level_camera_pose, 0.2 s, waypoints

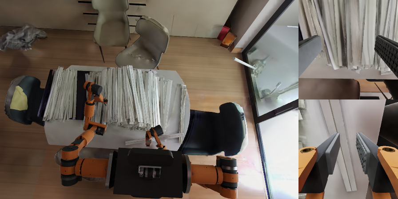R 14 1395 197, -1 100 0, -3 0 -100, 24. L -358 1235 458, 1 100 -1, 100 -1 -4, 73. Camera 1463, 2 93 38, 100 -2 0
R503849299499600500497500400024 L410809365501600499600499496073

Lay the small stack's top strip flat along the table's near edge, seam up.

R507850301500600500501500400048 L410809364500600499600499495073
